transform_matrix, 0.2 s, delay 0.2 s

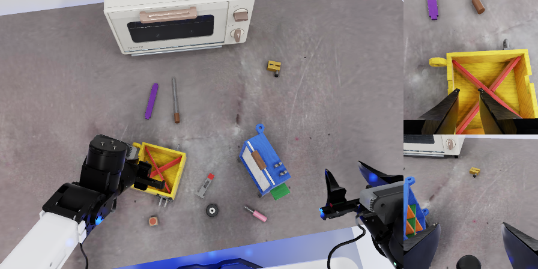R 250 -280 190, 87 8 -48, 9 -100 0, 64. L 349 128 82, 47 -29 -83, -45 -89 6, 21. Camera 153 10 764, 34 -4 -94, -14 -99 0
right matrix: 0.480 0.091 0.873 0.250 0.042 -0.996 0.081 -0.280 0.876 -0.002 -0.482 0.190; gripper: 0.064
left matrix: 0.758 -0.452 0.470 0.349 -0.349 -0.890 -0.293 0.128 0.551 0.059 -0.832 0.082; gripper: 0.021

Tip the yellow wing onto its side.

right matrix: 0.479 0.091 0.873 0.250 0.042 -0.996 0.081 -0.280 0.877 -0.002 -0.481 0.191
left matrix: 0.805 -0.391 0.447 0.370 -0.347 -0.920 -0.181 0.141 0.482 -0.009 -0.876 0.064; gripper: 0.020
